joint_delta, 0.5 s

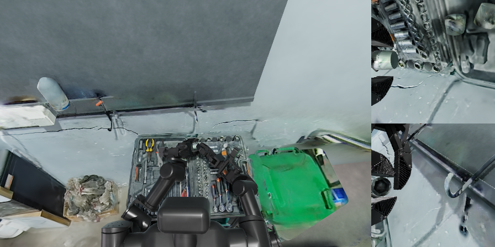R joints -3 -21 7 -99 -61 23 25, 541 -101 348, 73 68 5, 53 -51 -68, 31. L joints -28 2 -37 -102 121 -35 68, 543 -78 340, 53 -51 -68, 81 7 58, 47. Camera -85 -8 1469, 57 -1 -82, -4 -100 -1

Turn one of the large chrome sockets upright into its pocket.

R494501500516504494509488 L495530484451509462522501
